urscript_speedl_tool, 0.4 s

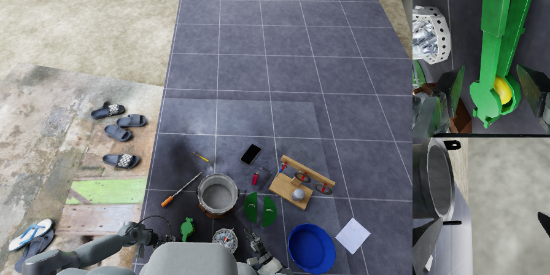R 165 1134 162, -53 0 85, 0 -100 0, 94. L -171 1356 125, 69 73 -2, -73 69 -1, 54. Camera 1434, -1 87 49, 100 1 0

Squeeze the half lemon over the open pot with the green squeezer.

speedl(in_tool([0.000, 0.000, 0.000, 0.00, 0.00, 0.00]), a=5) # right
rq_move(16) # right
speedl(in_tool([-0.021, -0.022, 0.003, -0.51, 0.18, 0.09]), a=5) # left
rq_move(118) # left
